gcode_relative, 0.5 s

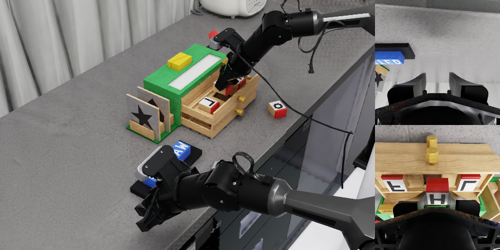R 390 -112 111, 52 8 -85, -9 100 4, 33. L 256 325 117, 74 6 -67, -8 100 0, 40. Camera -188 752 806, 49 -60 -63, -78 -63 0

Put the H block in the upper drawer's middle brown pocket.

T1 G91 G1 X1.4 Y-2.8 Z-14.9 A-1.4 B1.7 C-1.5 S0.0
T2 G91 G1 X0.0 Y0.0 Z0.0 A0.0 B0.0 C0.0 S40.5
